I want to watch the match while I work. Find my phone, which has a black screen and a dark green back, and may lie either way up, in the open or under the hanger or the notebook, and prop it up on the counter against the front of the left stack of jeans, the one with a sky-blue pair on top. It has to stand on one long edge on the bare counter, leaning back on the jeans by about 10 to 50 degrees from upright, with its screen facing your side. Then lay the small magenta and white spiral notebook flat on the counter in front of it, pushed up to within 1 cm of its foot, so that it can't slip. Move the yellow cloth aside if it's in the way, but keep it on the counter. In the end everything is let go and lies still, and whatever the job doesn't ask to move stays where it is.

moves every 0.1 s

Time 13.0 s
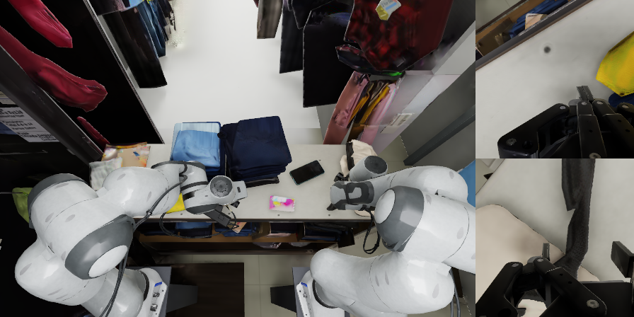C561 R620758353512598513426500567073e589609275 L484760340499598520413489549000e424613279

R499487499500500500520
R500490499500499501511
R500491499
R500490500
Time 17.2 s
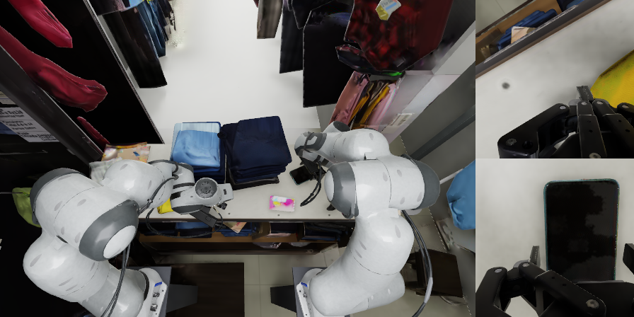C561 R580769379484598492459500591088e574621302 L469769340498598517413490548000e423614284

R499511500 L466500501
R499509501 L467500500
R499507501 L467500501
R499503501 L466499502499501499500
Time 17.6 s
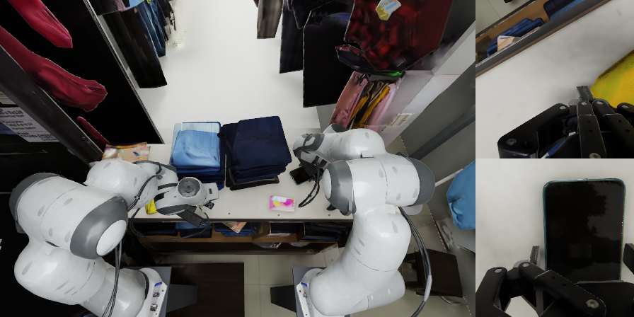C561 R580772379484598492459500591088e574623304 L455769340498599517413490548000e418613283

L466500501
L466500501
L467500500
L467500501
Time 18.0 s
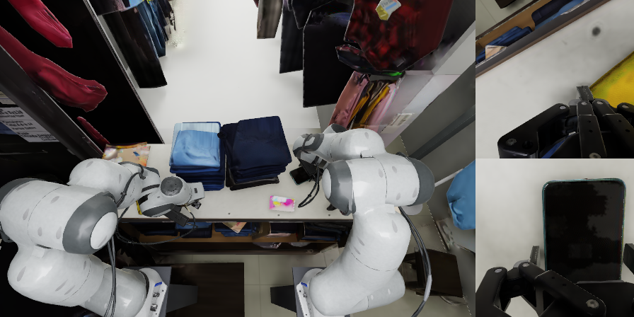C561 R580772379484598493459500591088e574623304 L441769340499599516413491548000e413612282

L465499501499501500500
L466499501
L467499500
L477500500
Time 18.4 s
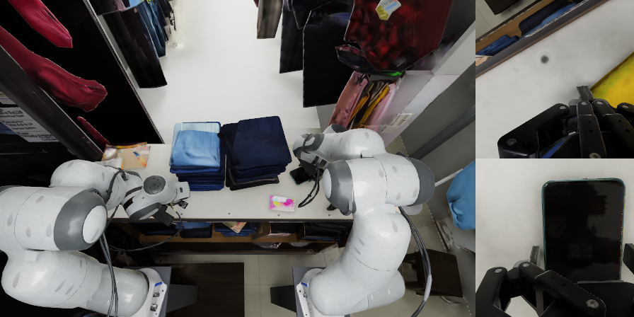C561 R580772379484598493459500591088e574623304 L427769340499599515413491549000e408610280

L484500501
L496492500
L502484499
L506473496499498498500
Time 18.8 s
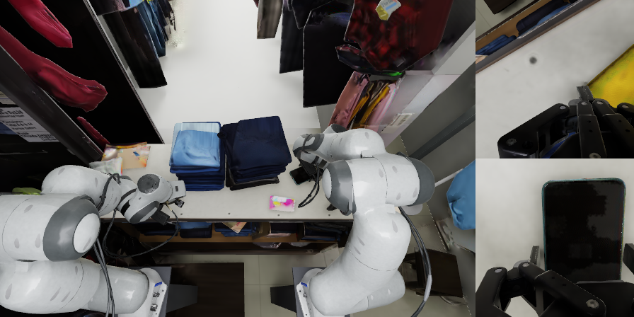C561 R580772379484598493459500591088e574623304 L425765340499599516413492549000e407609274

L507467495498496496500
L506477496498497496500e499493462
L508472497498497495515e493495459
L508469499498496495515
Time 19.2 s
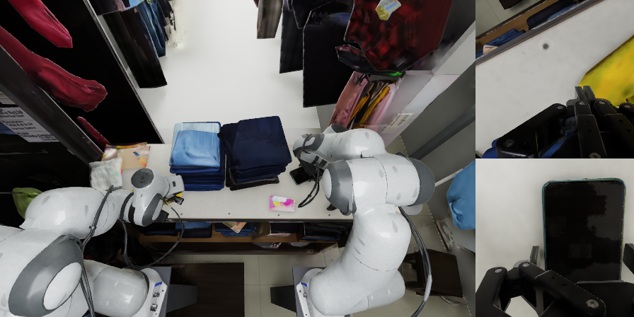C561 R580772379484598493459500591088e574623304 L428754339504599514410498544009e406606258

L509464502498495495511
L507463500497494494516
L503464499497493493514
L502464498497493492511
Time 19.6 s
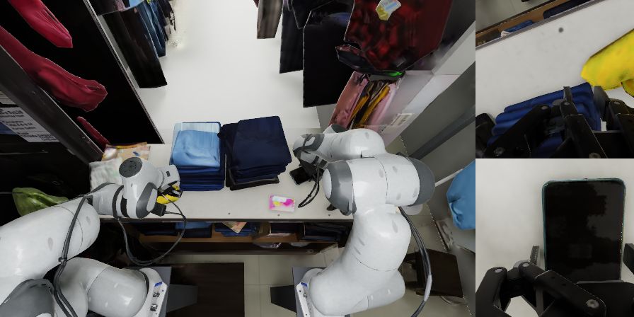C561 R580772379484598493459500591088e574623304 L430739340512599511406508535029e400607241

L502475498498496495500
L501476498498495495514
L499472499497493494514
L497462498497492492510
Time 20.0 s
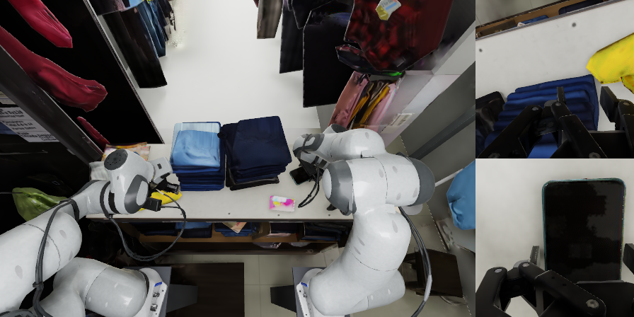C561 R580772379484598493459500591088e574623304 L431727339520597510405517526043e396609230

L497473498498495494500
L497477498498495495515
L496473498497493494515
L494461497497492492511
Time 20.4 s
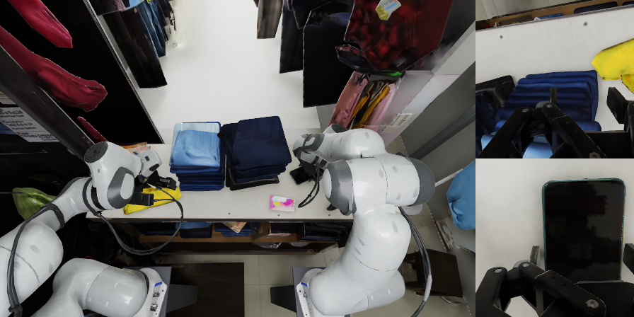C561 R580772379484598493459500591088e574623304 L430715338529595509405527516058e393613221

L495473497498495495500
L495477498498495495514
L495476500498494495514
L493470499498495495514
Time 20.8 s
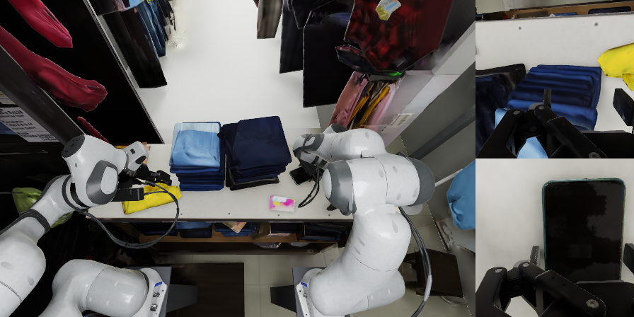C561 R580772379484598493459500591088e574623304 L428704336536593509407536508071e391616214

L495477497498496497500
L498489500499497498500
L497491500500498498515
L496490499500498498515
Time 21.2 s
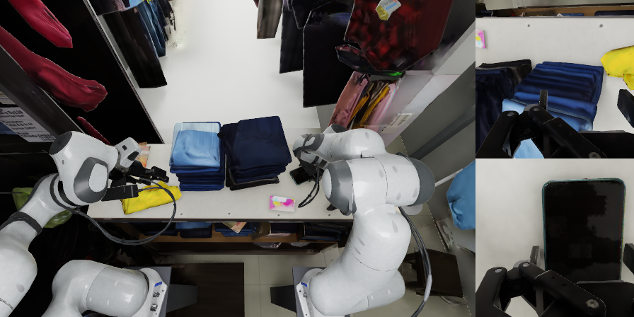C561 R580772379484598493459500591088e574623304 L428699336539591510408539504082e391618211

L496489499499498499511
L496491500499498499500
L497493501
L497493501500498499500
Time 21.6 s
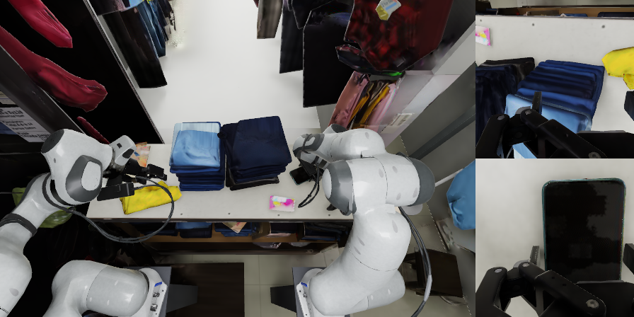C561 R580772379484598493459500591088e574623304 L427695335541591510409541501088e391619210

L497492500
L496492499499498499500
L497495500
L498498501
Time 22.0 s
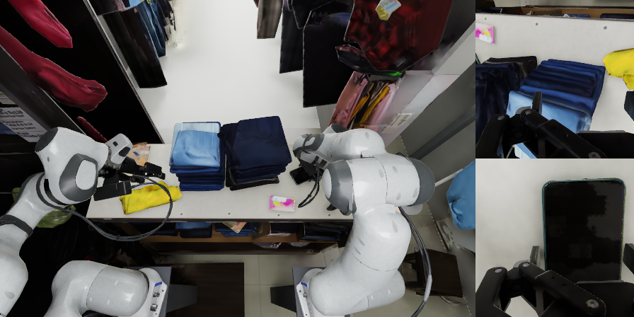C561 R580772379484598493459500591088e574623304 L426693335542590510409542499088e391620209

hold
L499501501
L499501501
L499501501
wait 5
R501500500500499500460 L502500501
R501500500500499500460 L505501500500500499500
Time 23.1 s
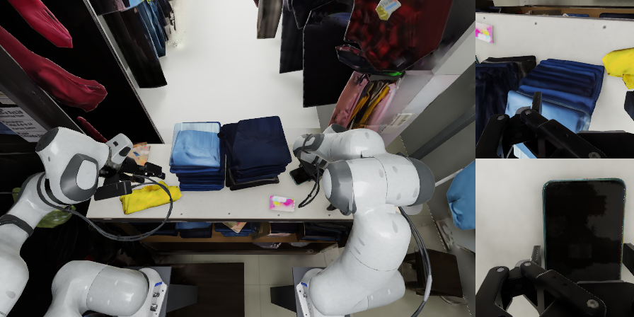C561 R580772379484598493458500591082e574623304 L426693335542590510409542499088e391619209

R500500500500500500460 L510502500500500497500
R500500500500500500460 L513503500500501496500
R499500500500500500460 L515504500500501495487
R500500500500500500460 L516504500499501495487
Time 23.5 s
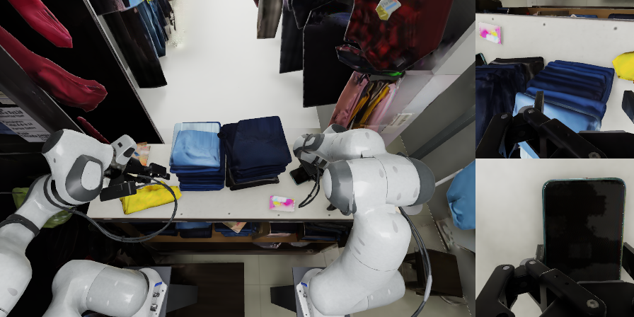C561 R580772379484598493458500591079e574623304 L431694335546588509411546500079e390619210

R500493500 L518504500499501494477
R500486500 L519504501499501494487
R500474500500497501490 L520505501499501494475
R500468499501493503490 L521505500499501493486
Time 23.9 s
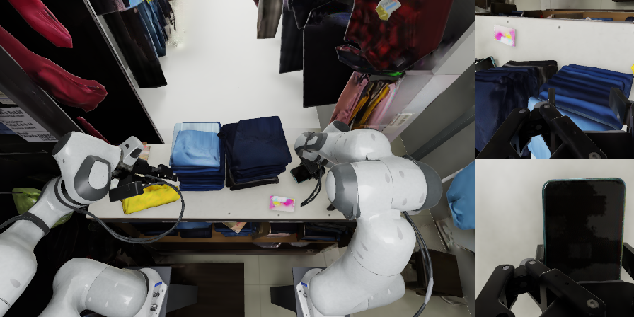C561 R579766380483598493455499589079e575620300 L439696335553585507415553500056e388617213

R501470487502492504490 L520504500500501493487
R503476475503492504490 L518504500500500494500
R504482470503492504490 L516504500499500495500
R497481473503492504490 L516504500499501495500
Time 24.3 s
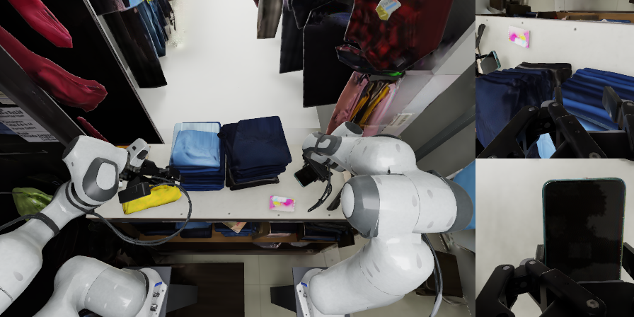C561 R580756371478597494445493583079e578613288 L446698335559580506419559500048e386616216

R491480474503491504490 L515504501499501495500
R487479471503491504490 L516503500500501495500
R492485479502494503490 L511502500500501496500
R491486481502494503490 L512503500500500496500
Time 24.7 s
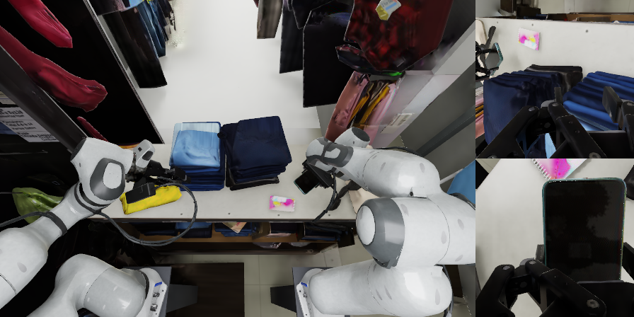C561 R576749361474596495436487576079e581608274 L451700336563577506423563500048e384615220

R487485480502492504490 L514503500499500496500e502496508
R482479473503491505490 L518504500499501495500e502495511
R487484481502494504490 L512503501500501496500
R487486483502494503490 L512502501500500496500
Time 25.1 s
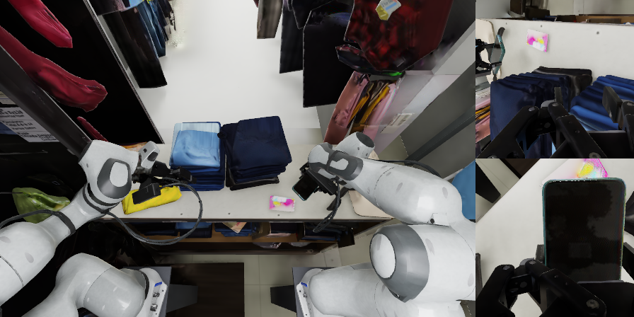C561 R571743352469595495430481568079e583606261 L456701336567574505426567500048e385613224

R483486482502491503490 L514502499499500496500
R477479476503490505490 L518505499499501495500
R485484483502494504490 L512504501500501496500
R485487485502494504490 L512502501500501496500
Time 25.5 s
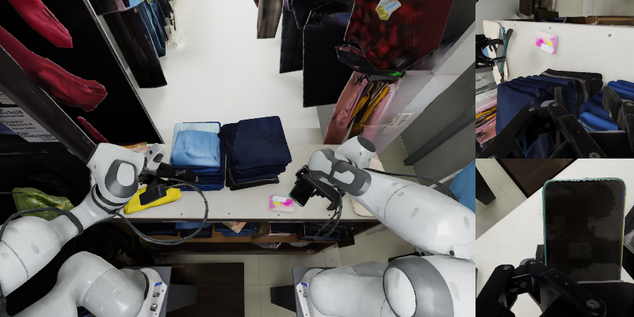C561 R564736344465594494423475559079e585606249 L461703336571570504430571500048e384612228

R480486485502491504490 L514502500499500496500
R473479479503490505490 L518504500499500495500
R482483485503494504490 L513504502500501496500
R481490487502494504490 L512502501500501496500
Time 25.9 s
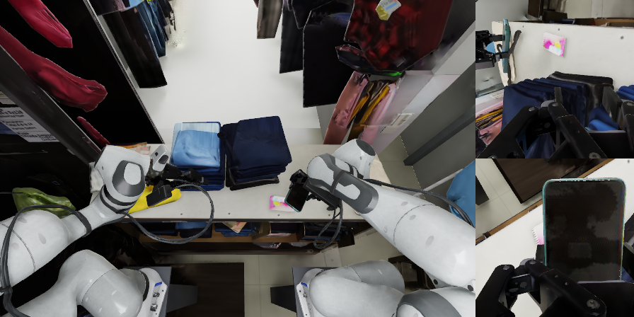C561 R556730337461592493418469549079e587607239 L467705336574567503433574500048e384611232

R473493487502491505490 L514503501499500496500
R464489485503489506490 L519505500499500496500
R476491490503493504490 L513504501500501497500
R477494492503493505490 L512502501500501496500
